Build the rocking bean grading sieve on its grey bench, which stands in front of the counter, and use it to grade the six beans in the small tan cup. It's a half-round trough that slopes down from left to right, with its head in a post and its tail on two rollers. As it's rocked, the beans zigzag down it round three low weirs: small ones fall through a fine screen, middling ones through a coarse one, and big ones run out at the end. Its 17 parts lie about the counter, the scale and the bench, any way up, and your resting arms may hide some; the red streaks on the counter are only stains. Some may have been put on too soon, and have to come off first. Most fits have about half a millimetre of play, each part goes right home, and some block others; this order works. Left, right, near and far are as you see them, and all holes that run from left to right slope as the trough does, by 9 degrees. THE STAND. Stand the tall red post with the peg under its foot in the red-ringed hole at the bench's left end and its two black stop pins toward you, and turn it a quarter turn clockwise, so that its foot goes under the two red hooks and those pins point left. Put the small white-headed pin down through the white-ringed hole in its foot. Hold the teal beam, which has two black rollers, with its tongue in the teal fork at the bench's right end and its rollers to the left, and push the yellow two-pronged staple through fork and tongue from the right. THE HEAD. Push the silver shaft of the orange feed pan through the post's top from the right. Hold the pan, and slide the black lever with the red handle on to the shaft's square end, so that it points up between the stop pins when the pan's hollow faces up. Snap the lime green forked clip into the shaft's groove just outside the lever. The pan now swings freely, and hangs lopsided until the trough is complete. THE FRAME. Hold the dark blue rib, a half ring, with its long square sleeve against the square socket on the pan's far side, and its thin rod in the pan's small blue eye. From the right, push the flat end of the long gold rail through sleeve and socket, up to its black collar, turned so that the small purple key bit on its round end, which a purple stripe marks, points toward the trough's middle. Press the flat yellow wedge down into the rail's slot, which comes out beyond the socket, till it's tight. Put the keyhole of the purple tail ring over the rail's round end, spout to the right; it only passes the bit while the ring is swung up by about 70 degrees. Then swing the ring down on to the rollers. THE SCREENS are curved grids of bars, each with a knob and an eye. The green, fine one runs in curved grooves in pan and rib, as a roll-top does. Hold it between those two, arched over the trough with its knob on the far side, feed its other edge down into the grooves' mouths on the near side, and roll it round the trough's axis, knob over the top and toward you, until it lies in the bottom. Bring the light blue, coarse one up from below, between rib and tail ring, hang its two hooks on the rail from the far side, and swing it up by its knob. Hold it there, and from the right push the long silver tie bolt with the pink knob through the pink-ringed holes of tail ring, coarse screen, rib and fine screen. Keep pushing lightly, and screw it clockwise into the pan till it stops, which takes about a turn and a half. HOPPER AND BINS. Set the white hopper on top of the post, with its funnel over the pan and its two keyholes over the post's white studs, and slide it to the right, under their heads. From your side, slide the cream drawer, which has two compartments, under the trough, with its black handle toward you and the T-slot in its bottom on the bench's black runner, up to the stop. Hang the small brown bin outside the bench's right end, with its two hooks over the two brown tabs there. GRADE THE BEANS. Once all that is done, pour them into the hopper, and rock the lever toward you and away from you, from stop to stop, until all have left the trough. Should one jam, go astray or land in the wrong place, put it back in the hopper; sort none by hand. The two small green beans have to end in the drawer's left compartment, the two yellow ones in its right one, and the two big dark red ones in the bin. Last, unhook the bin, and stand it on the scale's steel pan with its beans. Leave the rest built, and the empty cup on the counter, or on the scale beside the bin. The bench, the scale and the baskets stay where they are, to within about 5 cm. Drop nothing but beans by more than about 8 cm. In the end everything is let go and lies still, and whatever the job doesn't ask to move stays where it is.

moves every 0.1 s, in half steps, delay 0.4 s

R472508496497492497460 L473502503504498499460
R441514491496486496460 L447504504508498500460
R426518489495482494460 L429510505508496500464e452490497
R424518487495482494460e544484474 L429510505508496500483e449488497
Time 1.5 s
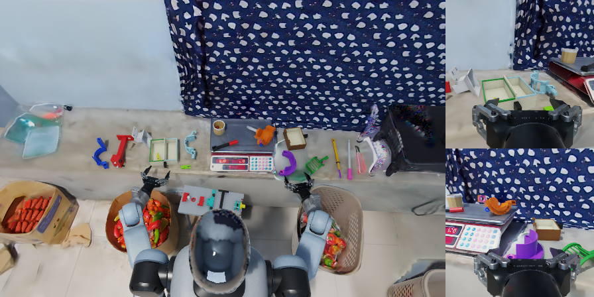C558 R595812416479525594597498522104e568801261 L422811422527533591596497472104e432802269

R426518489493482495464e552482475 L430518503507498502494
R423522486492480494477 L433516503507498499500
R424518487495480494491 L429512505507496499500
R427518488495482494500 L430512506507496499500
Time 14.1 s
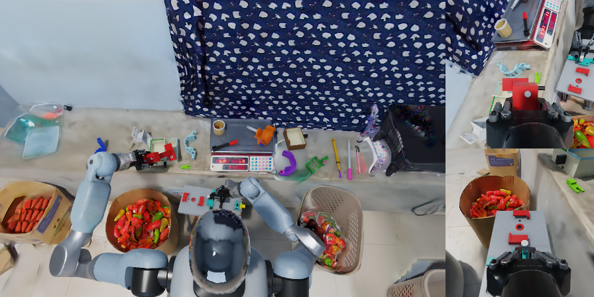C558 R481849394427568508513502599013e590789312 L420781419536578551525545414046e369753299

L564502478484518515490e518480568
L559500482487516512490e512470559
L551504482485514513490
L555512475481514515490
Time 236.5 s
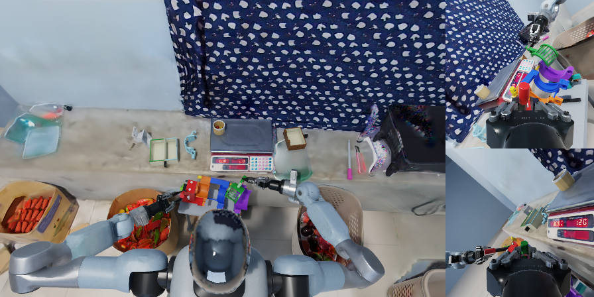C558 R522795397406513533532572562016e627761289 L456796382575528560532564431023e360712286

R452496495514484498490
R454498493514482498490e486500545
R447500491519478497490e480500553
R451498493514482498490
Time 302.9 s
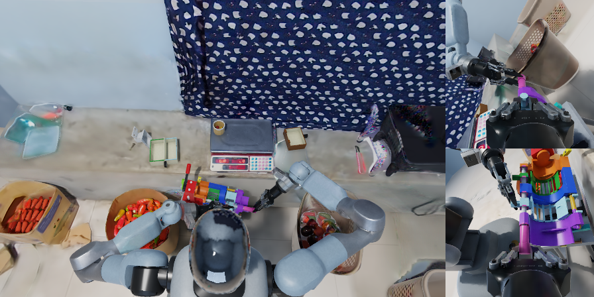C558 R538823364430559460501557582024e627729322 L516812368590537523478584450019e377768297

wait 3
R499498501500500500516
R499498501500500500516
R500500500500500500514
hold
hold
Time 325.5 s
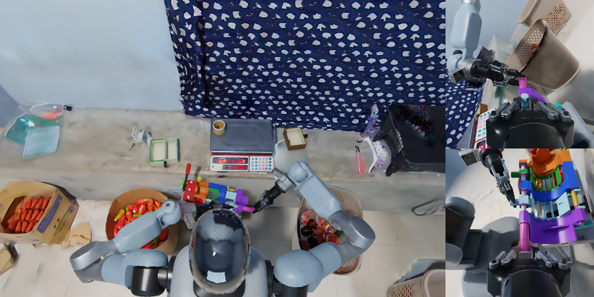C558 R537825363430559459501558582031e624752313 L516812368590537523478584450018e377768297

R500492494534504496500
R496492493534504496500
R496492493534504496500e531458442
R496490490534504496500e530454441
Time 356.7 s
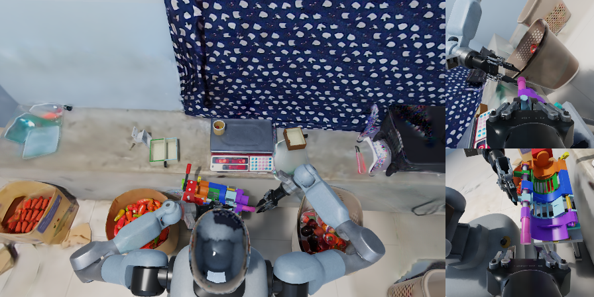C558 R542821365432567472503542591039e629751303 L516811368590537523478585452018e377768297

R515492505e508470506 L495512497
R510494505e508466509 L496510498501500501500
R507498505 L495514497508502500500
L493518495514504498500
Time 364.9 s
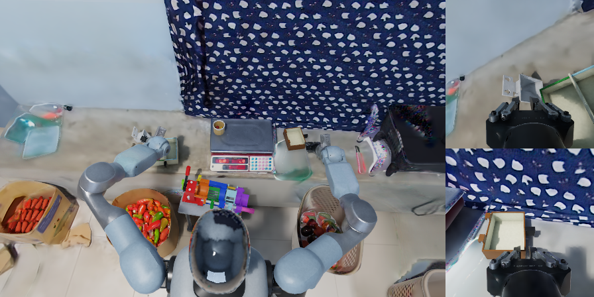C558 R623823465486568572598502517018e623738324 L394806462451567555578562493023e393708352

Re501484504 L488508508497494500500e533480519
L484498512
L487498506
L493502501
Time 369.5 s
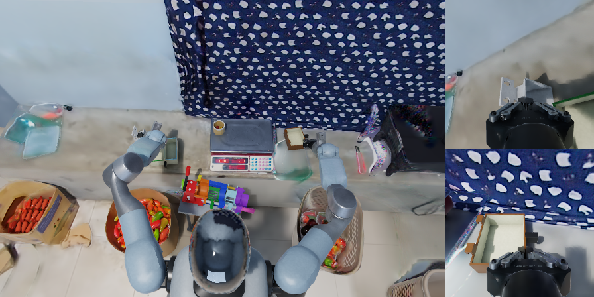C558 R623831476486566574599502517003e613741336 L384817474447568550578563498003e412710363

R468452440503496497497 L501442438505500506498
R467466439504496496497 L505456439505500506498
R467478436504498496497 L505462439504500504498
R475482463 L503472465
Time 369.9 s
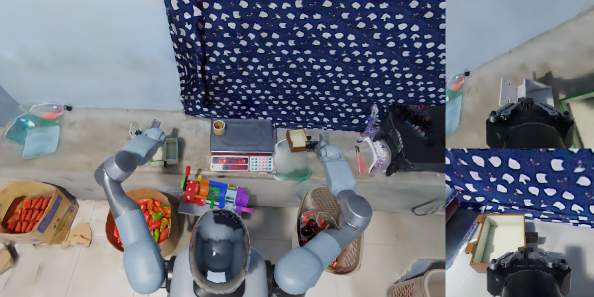C558 R624824467488568572599501515003e622737327 L383806469445567550577564498003e408702360

R475484463504498499497 L509474465504498499498
R480482448504498496497 L513468451506496497498
R481486431503498495497 L516466440503496495498
R481486461 L512474465
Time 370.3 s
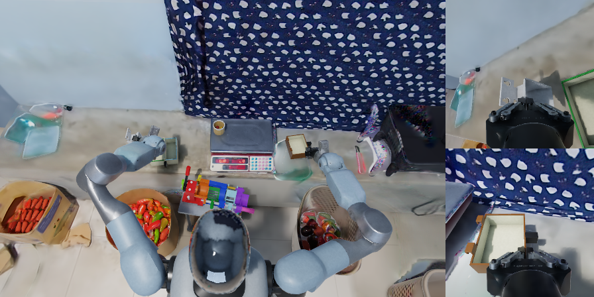C558 R619819454490567573599498516003e631733312 L383799457443564551574567500003e400693353

R478490461503498497497 L514474468503498495498
R482486447506500495497 L520472453502496493498e480472469
R480488429504500496497 L524468443502494490498e477472462
R480492456 L517474468503498495498
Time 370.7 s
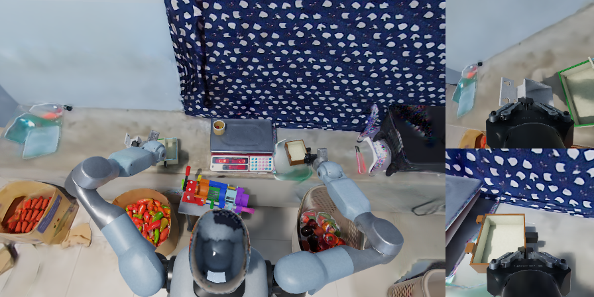C558 R617817443491567574598495517003e635730303 L386795447443564551576565503003e394688347

R480492459503498497497 L517478468502496493498
R482492447504500496497 L524474455502494490498
R475498431503500495497 L531470448504494486498
R480496459 L521476470503498492498
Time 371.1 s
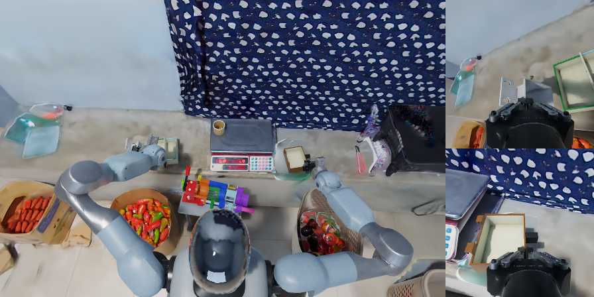C558 R613816432493565575598492517003e637727294 L389792437445567549579561505003e390684341

R475498460 L523478469503498492498
R479500449504502499497 L527476455502494487498
R472510433503504497497 L535474447501494486498
R477506459 L523476472503496492498
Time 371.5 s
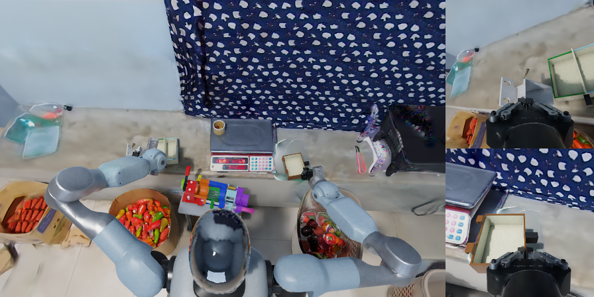C558 R610816421495564576598489516003e639723286 L394789427448571547583555508003e386682335

R472508463 L526478472502498490498e479504471
R476512455503504500497 L532478458501496486498
R467524439500504500497 L544476453502498482498
R474514462 L528480475503500489498
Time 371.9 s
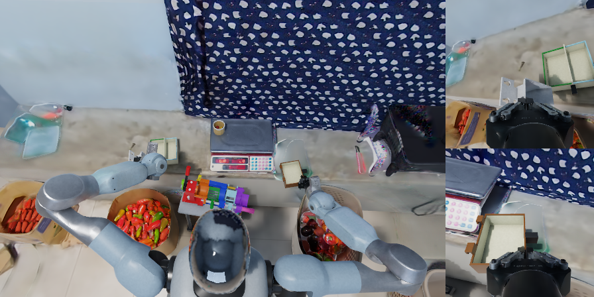C558 R606818411497564577598487514003e639721281 L400787417452576545587548511003e381681328

R473516467501504501497 L528482475502500490498
R471524464501508501497 L539482465502498485498
R456540451498506504497 L549482459502500482498
R472520472 L530484476503500489498
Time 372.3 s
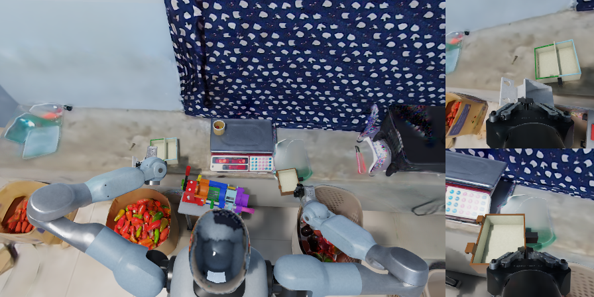C558 R601822401498563577598487513003e639720279 L406785408459580543591539512003e377682322

R474526475500504503497 L534486478503502489498
R470534476501508501497 L547488471502504485498
R455550462498508504497 L557488465502506482498
R472528477e497530508 L535488482503502489498
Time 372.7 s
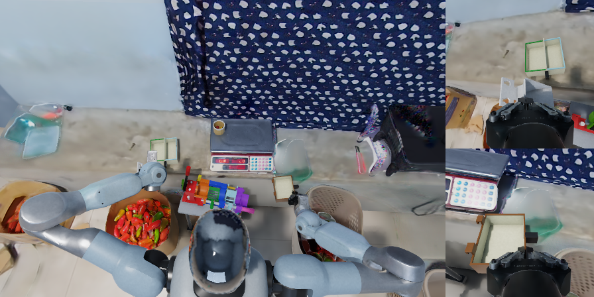C558 R595827393501564577599489508003e639722281 L414784400468584543595530513003e373684316

R473530482498504504497e495534507 L539490484504504486498
R471538483500508506497 L554492479502508482498e481532476
R460550477500510506497 L564494472503508479498
R481532485500506503497 L539494487502504487498
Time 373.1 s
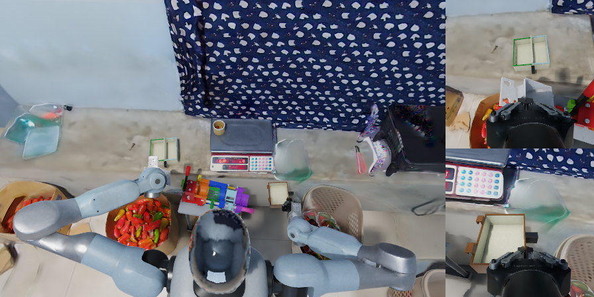C558 R589835387503564577599491503003e638727285 L423783393478587544597520510003e370687311

R477532483498506504497 L539496487503506489498
R475540484501510504497 L555498486504510483498
R459554475500508506497 L565502479503512479498
R481534485 L537498491503506489498e489528491
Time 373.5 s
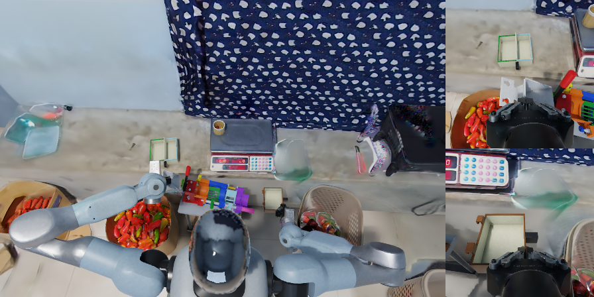C558 R582843382505565576600494499003e637736289 L434783388490589545600508506003e367692308

R480532486499506501497 L537498491503506489498e492530494
R471538486500510503497 L556500487505510482498
R453550478498508507497 L566502481503512479498
R477532486500504503497e483538499 L539500489501506489498
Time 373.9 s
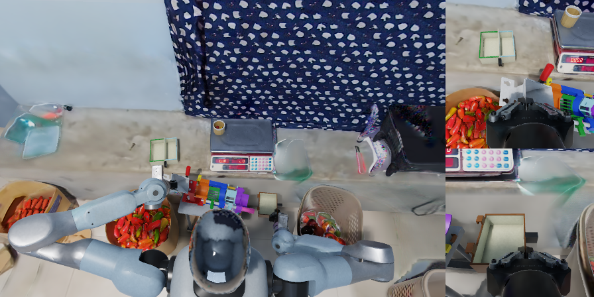C558 R575852378506566575600498493003e634745293 L444784385504589546600496500003e365696306

R485516498500502500497e486530496 L539500495502506487498
R478512506501504501497 L558502493503510479498e495524497
R471510507 L554506489503510479498e493526495
R468506510 L542512508499506474498
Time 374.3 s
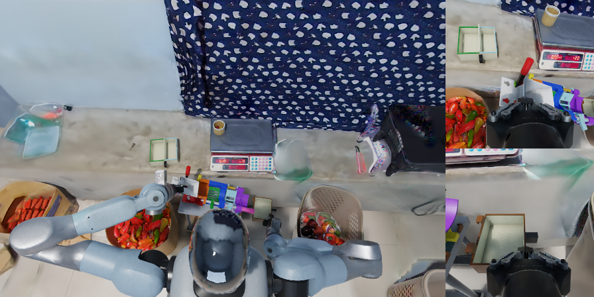C558 R568860374508567574599501489003e630753296 L455785381517587546599484493003e364701305

R461504513 L537518523493504468498
R471500513 L512528535493500474498
R495496510 L495532534494498484498
R508496509 L491528529495496488498
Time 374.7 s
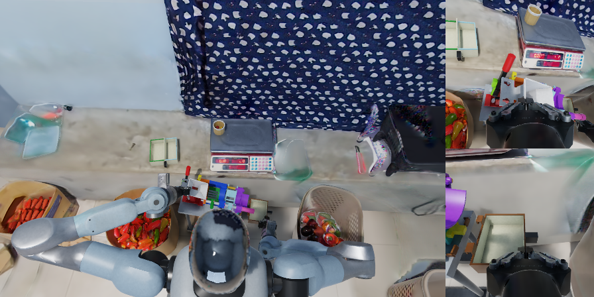C558 R563864373508568573599502487003e626759296 L467786379533583545594470486003e363704304

R505494509 L492518524499498493498
R505494509 L492516515
R505494509 L494514511
R504496507 L494514511
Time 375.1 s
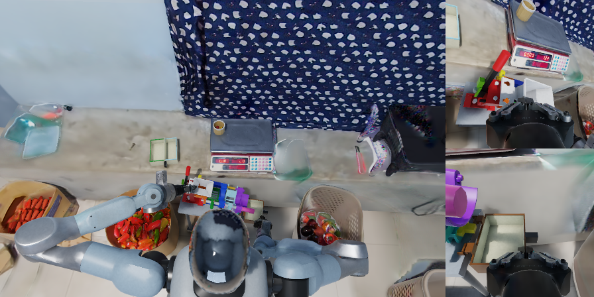C558 R558865373508568573599502487003e624763298 L472792384549578540587452487003e363706305

R503496506 L494512511e500510503
L492514509e500510503
L492512509
L494508511
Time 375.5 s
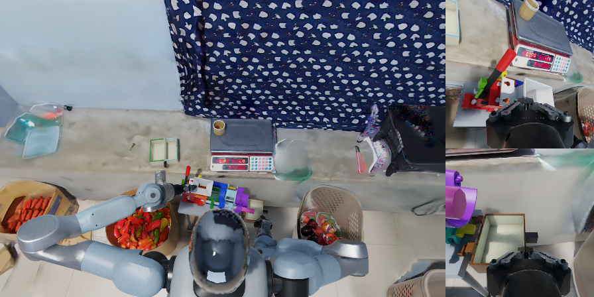C558 R558864374508567573599502487003e624763298 L472795385550577540586451487003e363707306

L495502510
L497498508
L495498507
L495498507
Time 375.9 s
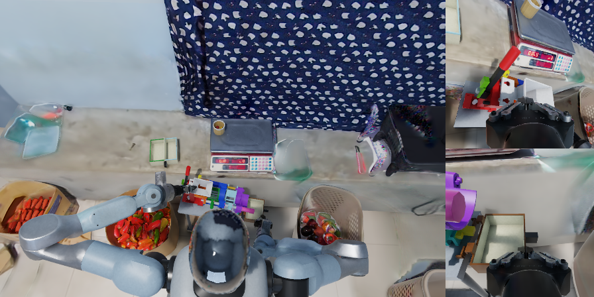C558 R558864374508567574599502487003e624763298 L471798385550577540586451487003e363708307

L495498507
L497498505
L498498504
L498498504
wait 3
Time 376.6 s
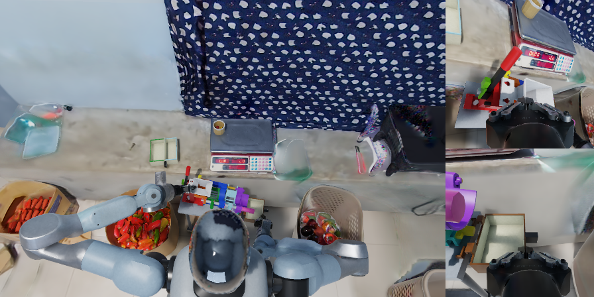C558 R559864374509567574599502487003e624763298 L471799386550577540586451487003e363708307

hold
L500504500499500499498
L499510501497502500498
L497514500
L497514500
L496510498
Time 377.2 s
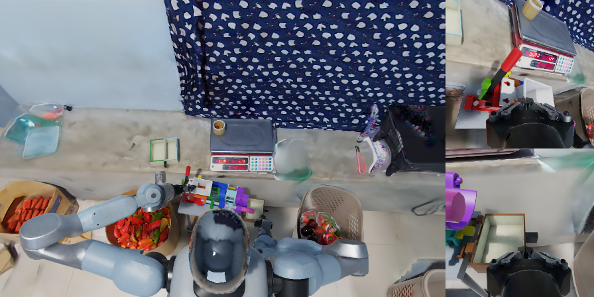C558 R558864374508567574599502487003e624763298 L470799387550577540586451487003e363708307

L494506500
L496508498
L496512498
L497516497
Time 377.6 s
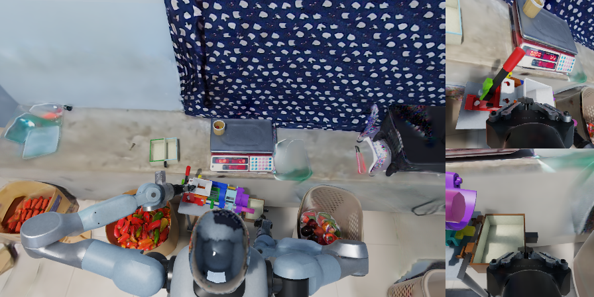C558 R558864374508567574599502487003e624763298 L470800387550577539586451486003e364707308

L497516500
L500500500500500500498
L500500500
L499500499
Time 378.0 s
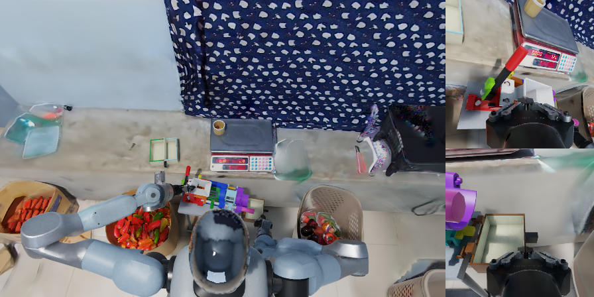C558 R558864374508567574599502487003e624763298 L469802387550577539586451486003e364708308

hold
hold
L499498499
L499498499497498497498
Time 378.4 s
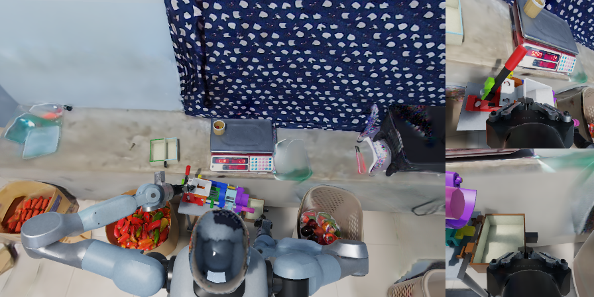C558 R558864374508567574599502487003e624763298 L469802387550577540586451486003e364708308

hold
hold
L499504501
L497510500
L497514500
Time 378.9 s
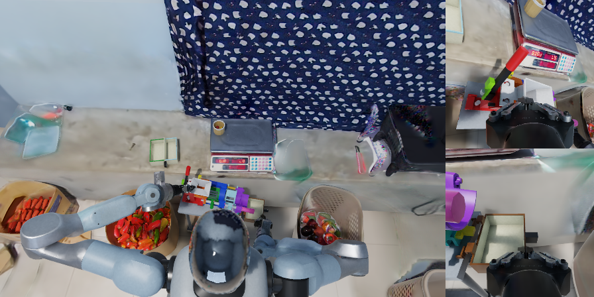C558 R558864374508567574599502487003e624763298 L469801387551577539586450487003e363708307

L497516497
L500500500500500500498
hold
hold
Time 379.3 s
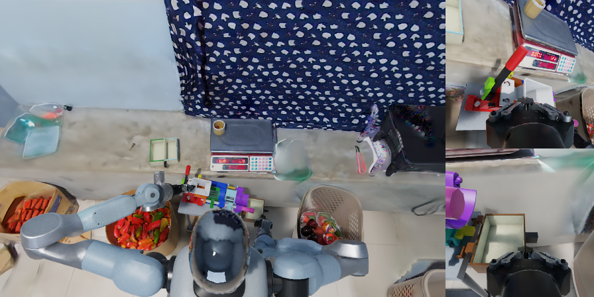C558 R558864374508567574599502487003e624763298 L469801388551576540586450486003e363708307

L499498499
L499498496
hold
hold
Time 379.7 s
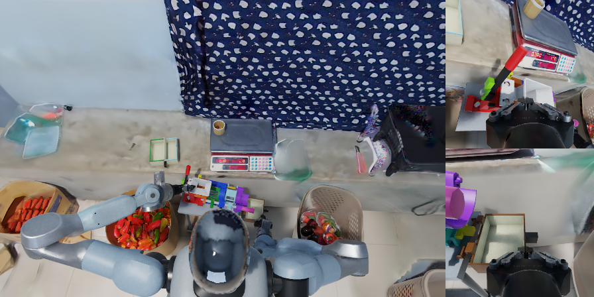C558 R558864374508567574599502487003e624763298 L469801388551576540586450486003e363708307

hold
hold
L500500497
L503500495
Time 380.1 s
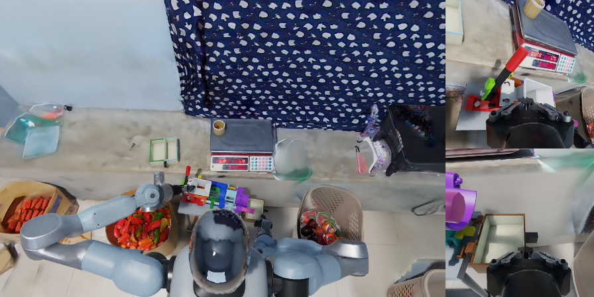C558 R558864374508567574599502487003e624763298 L469801387551576540586450486003e363708307

L503500495
L503498497
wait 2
L501502499
L501504499
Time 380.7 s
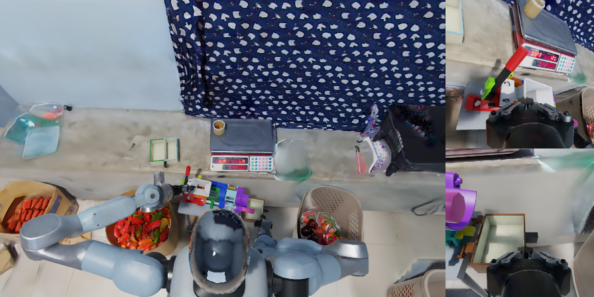C558 R558864375508567574599502487003e624763298 L469801387551576540586450486003e363708307

L501506499
L499506499
L499508499
L499510501
L497512500
L500500500
L500500500500500500498
L500500500
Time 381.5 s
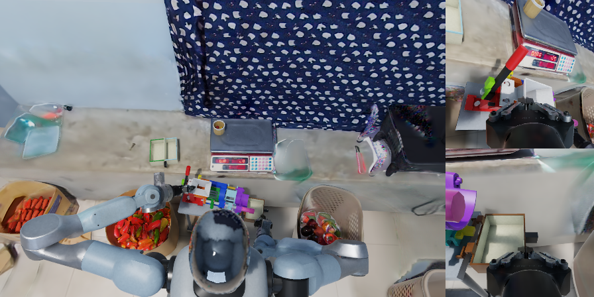C558 R558864375508567574599502487003e624763298 L469802387551576541585450486003e363708307

hold
hold
hold
hold
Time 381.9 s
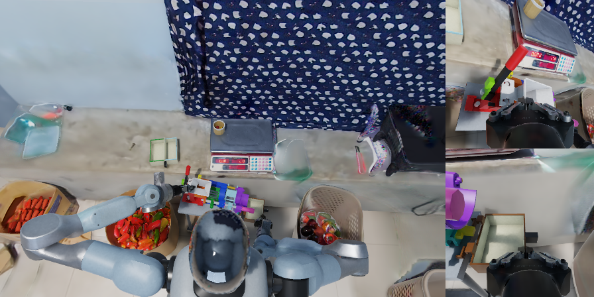C558 R558864375508567574599502487003e624763298 L469802387551576540585450486003e363708307

L499498499497500500498
L499498499496498501498
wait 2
L499500501
L499502501
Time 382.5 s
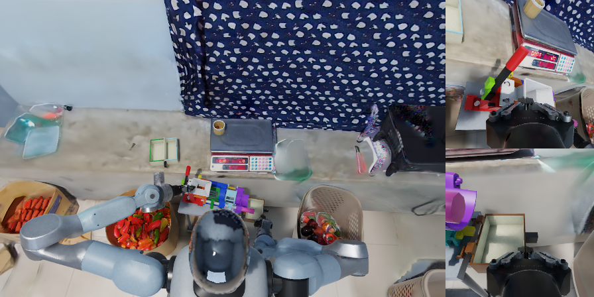C558 R558864375508567574599502487003e624763298 L469802387551576540585450487003e363708307

L499506501
L499508501
L496512501
L496512501
L497510500
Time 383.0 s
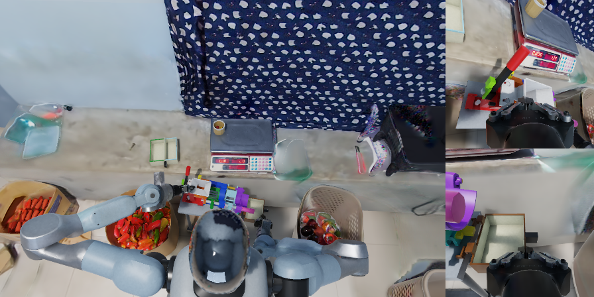C558 R558864375508567574599502487003e624763298 L469802387551577540586450487003e363708307

L500504500
hold
L499504499
L499504499
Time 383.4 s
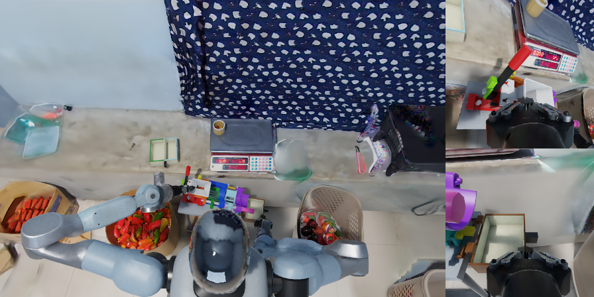C558 R558864375508567574599502487003e624763298 L469803387550577540586450487003e363708307

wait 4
L502502496
L505502493
L507504493
L510504493
L512504492
L512504492
L515504489
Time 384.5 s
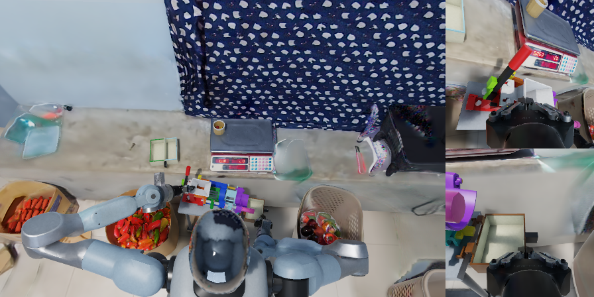C558 R558864375508567574599502487003e624763298 L469803388550576540586450487003e364708308

L500500500500500500498
L500500500
L500498497
hold
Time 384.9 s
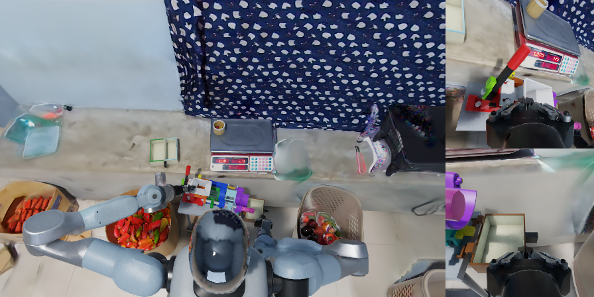C558 R558864375508567574599502487003e624763298 L469803388549577541586451488003e364708310

hold
hold
hold
L500498497
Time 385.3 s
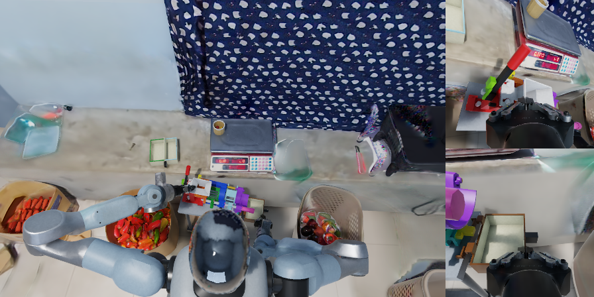C558 R558864375508567574599502487003e624763298 L469803388549577541586451488003e364708310

L499498496
L500498494499502499498
L499498496
L499498496
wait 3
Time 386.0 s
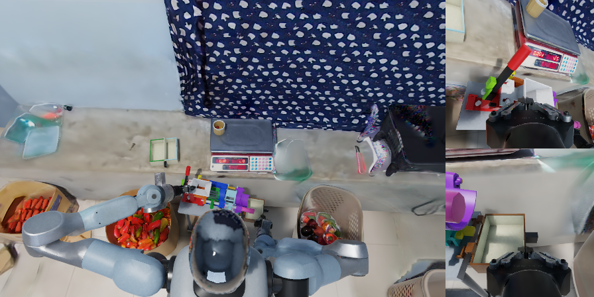C558 R558864375508567574599502487003e624763298 L469803387550577540586451488003e364708309

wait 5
L503500500
L504500499
L504500499
L506502497
L507502499
L509502498
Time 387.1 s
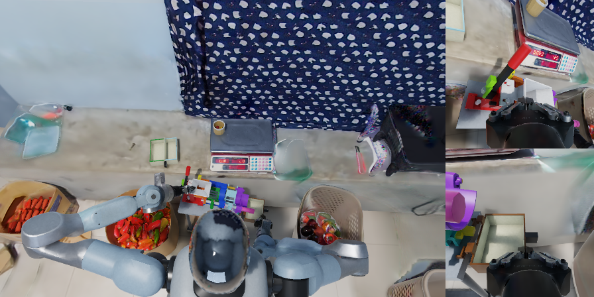C558 R558864375508567574599502487003e624763298 L469803387550577540586450488003e364708308

L509500498
L509500495
L510500496
L512502495
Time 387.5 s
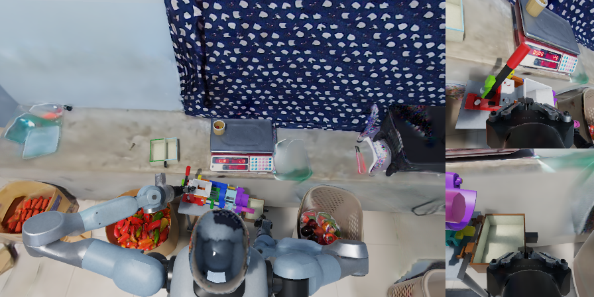C558 R558864375508567574599502487003e624763298 L470803387550577541586451488003e364708309

L509500495
L506500495
L504500496
L504500496
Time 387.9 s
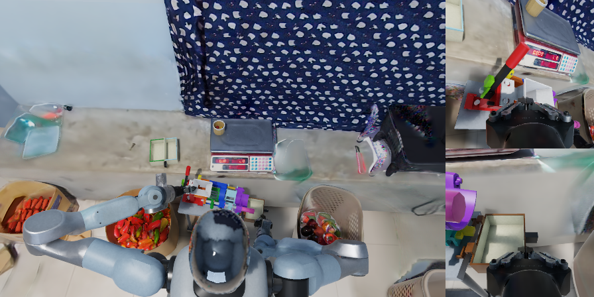C558 R558864375508567574599502487003e624763298 L471804387550577541586451488003e364707310

L504500496
L504500496
L504500496
L503500497
L506500497
L506500497
L506502497
L500500500
hold
L500500500
L497498500
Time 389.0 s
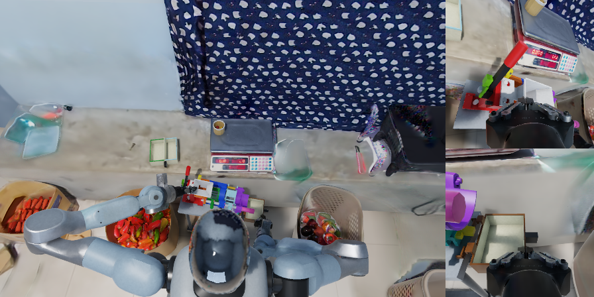C558 R558864375508567574599502487003e624763298 L471804387550577541586451488003e365707311

L496498501
L496498501
L497498503
L497498503
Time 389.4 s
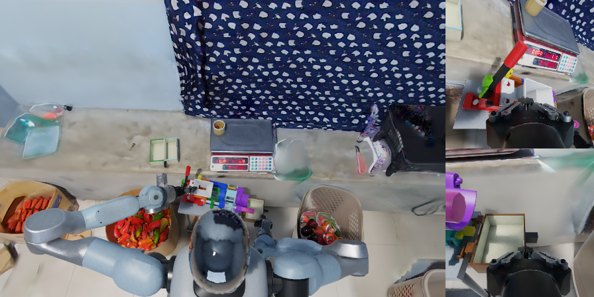C558 R558864375508567574599502487003e624763298 L471804387550577540586451488003e365707311

L497498503
R492498500499502496497 L498498504
R483496502499504493497 L498500504
R473496506 L498500504501498501514
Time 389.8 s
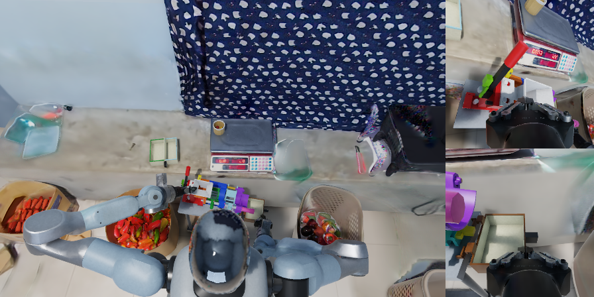C558 R558864375508567574599502487003e623763299 L471804386550577540586450488003e364707310

R480496507 L498500504501498501509
R490502507 L499500501501500501506
R490504507 L498500504
R496504504 L489488497
Re496508490 L482478489
